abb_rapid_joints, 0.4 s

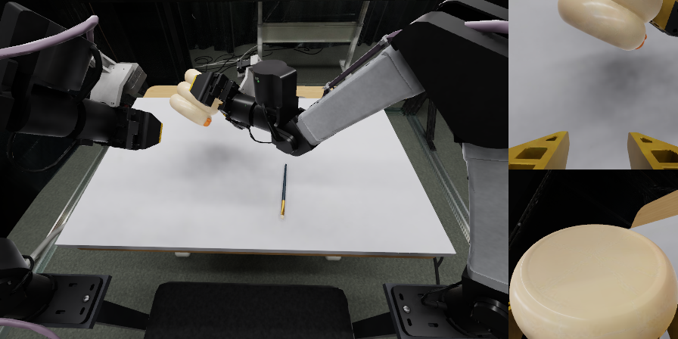R joints 46 124 67 49 -10 53, 388 91 149, 56 82 -12, 42 -40 -81, 91. L joints -37 61 44 -32 -8 -19, 256 188 170, 61 -28 -74, -29 -95 11, 37. Camera -58 -26 463, 61 3 -79, 3 -100 -1
T_ROB_R: MoveAbsJ [45.7,123.8,67.1,49.5,-9.9,53.0], vmax, fine, tool0;
T_ROB_R: g_MoveTo 90.8;
T_ROB_L: MoveAbsJ [-37.2,61.0,44.3,-32.2,-7.9,-19.1], vmax, fine, tool0;
T_ROB_L: g_MoveTo 37.4;

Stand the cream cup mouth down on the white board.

T_ROB_R: MoveAbsJ [49.0,131.7,81.9,40.4,-5.5,30.1], vmax, fine, tool0;
T_ROB_R: g_MoveTo 49.9;
T_ROB_L: MoveAbsJ [-32.6,67.9,59.6,-57.3,-4.4,-21.8], vmax, fine, tool0;
T_ROB_L: g_MoveTo 38.0;
